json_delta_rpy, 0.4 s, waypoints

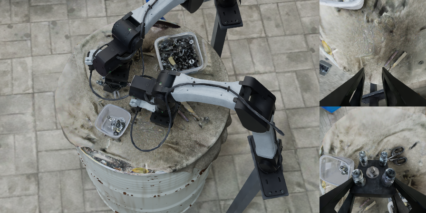R 437 -19 114, 26 1 -97, -26 -96 -8, 67. L 300 139 94, -1 0 -100, -50 -87 0, 40. Camera 409 686 1533, -6 -38 -92, -99 16 0

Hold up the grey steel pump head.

{"right": {"position": {"x": -1.3, "y": -0.7, "z": -9.2}, "rotation": {"roll": -0.9, "pitch": 1.1, "yaw": 0.0}, "grip": 0.27}, "left": {"position": {"x": -0.1, "y": 0.0, "z": -0.1}, "grip": 0.41}}
